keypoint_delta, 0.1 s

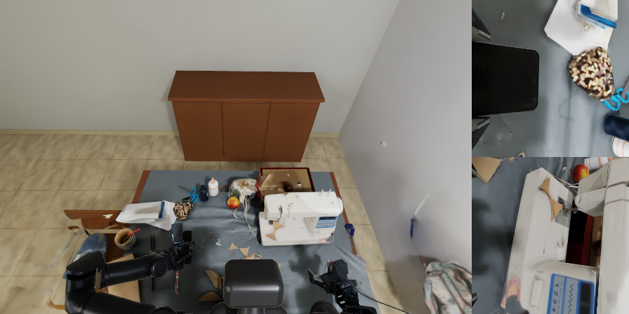R 370 1103 337, -21 57 79, 97 0 26, 107. L -245 1200 465, -7 82 57, 99 1 11, 79. Camera 1269, 1 76 65, 100 -1 0

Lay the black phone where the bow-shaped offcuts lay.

L540505518490501495519502503
